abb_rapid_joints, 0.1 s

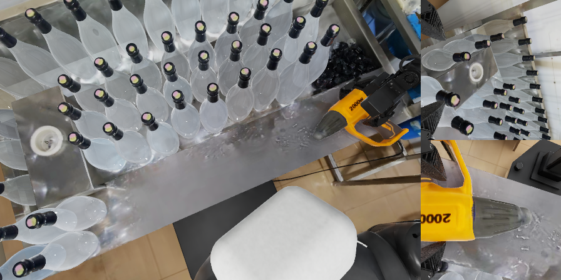R joints 93 -76 -83 -115 -4 -10 77, 281 -446 37, -5 17 -98, 95 32 1, 92. L joints 45 55 99 -117 24 65 -94, 272 554 325, 72 -39 -58, -48 -88 0, 92. Camera 201 48 845, 18 -7 -98, -35 -93 0
T_ROB_R: MoveAbsJ [93.1,-76.3,-82.9,-114.8,-4.3,-9.9,76.9], vmax, fine, tool0;
T_ROB_R: g_MoveTo 92.4;
T_ROB_L: MoveAbsJ [44.6,55.1,99.3,-116.8,24.3,65.4,-93.6], vmax, fine, tool0;
T_ROB_L: g_MoveTo 92.4;

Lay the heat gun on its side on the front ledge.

T_ROB_R: MoveAbsJ [94.0,-76.9,-81.6,-114.7,-3.3,-9.5,75.0], vmax, fine, tool0;
